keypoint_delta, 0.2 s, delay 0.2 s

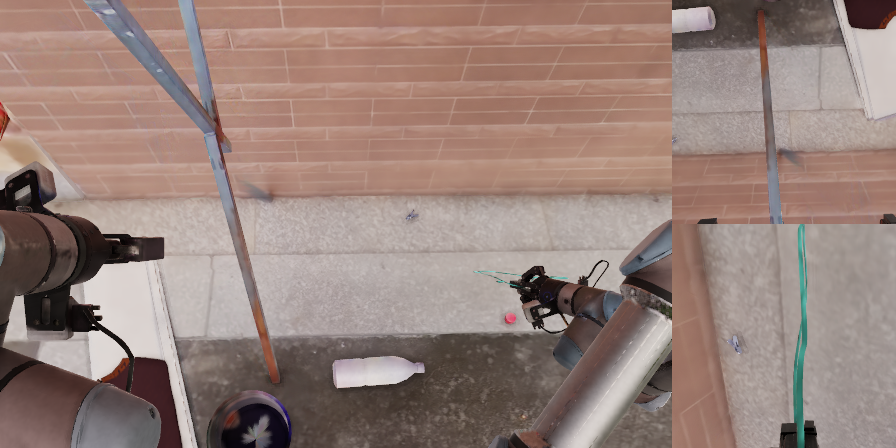R 484 1258 510, -40 76 51, -6 53 -84, 5. L -286 593 296, 2 88 48, -100 1 2, 88. Camera 1631, 0 87 49, 100 0 0

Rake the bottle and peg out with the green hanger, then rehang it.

R385506623516499509512494518
